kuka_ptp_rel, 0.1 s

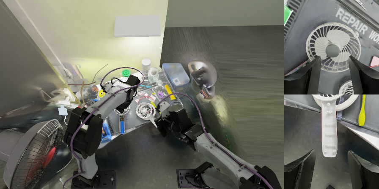R joints 30 68 33 -14 -9 -5, 242 -87 67, 49 46 -74, 63 -77 -6, 53. L joints -26 111 81 -54 -27 -80, 361 126 53, 29 37 -88, 82 -58 3, 46. Camera -11 14 860, 48 0 -88, -2 -100 -1

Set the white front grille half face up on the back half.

R: GRIP(53.7)
L: PTP_REL {A1 0.03, A2 0.02, A3 0.00, A4 -0.01, A5 -0.05, A6 -0.09}
L: GRIP(46.4)
